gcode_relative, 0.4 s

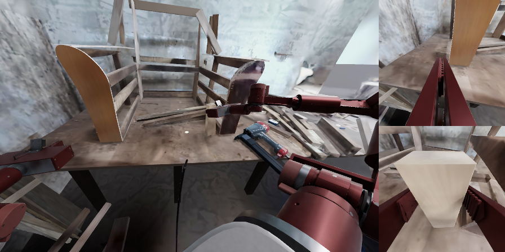R 549 -552 201, 89 -17 -43, -15 -99 6, 53. L 657 153 172, 91 -32 -25, -33 -95 0, 0. Base. Head -36 33. Camera 86 -31 508, 67 -52 -53, -58 -81 6

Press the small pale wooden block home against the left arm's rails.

T1 G91 G1 X-2.4 Y-5.4 Z5.6 A1.0 B-3.3 C-1.2 S11.7
